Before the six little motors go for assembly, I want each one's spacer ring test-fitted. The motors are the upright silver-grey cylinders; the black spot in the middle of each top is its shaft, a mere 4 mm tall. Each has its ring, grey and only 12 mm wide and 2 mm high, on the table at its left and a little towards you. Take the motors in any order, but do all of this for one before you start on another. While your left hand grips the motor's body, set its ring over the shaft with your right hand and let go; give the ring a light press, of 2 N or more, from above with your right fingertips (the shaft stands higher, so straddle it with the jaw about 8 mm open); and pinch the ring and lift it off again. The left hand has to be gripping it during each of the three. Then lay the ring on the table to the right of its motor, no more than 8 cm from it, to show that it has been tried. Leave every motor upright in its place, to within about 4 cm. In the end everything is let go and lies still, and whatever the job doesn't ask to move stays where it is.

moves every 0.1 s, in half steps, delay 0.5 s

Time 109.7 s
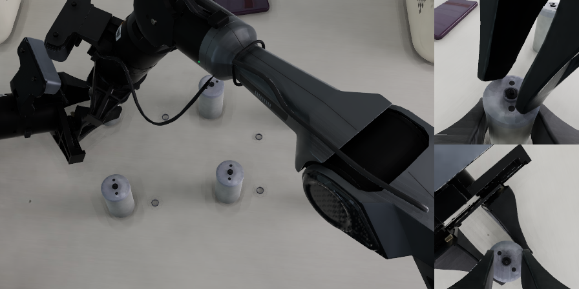C564 R467658349455588518534499594024 L469668350583539539542500409035

R500506500500500500493
R502506500
R502504500
R502504500
R502496500
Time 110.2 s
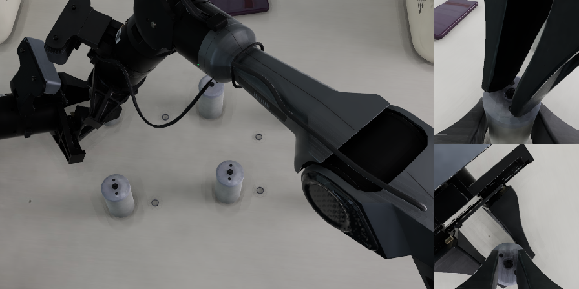C564 R466659349454587517533499594014 L469668350583539539542499409035

R502486500
R502476500
R502468498
R502462500
R502456500
R508458499
R512464499
R528470499
R544476497
R544478499
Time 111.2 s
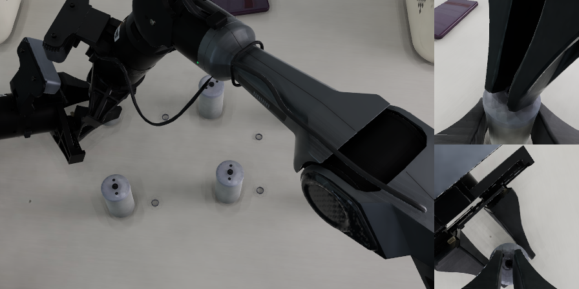C564 R466658348454587517533499594011 L469668350583539539542499409035

R533474504
R515470506505502505500
R505468505505502505500
R501466506505502505500
R499468506
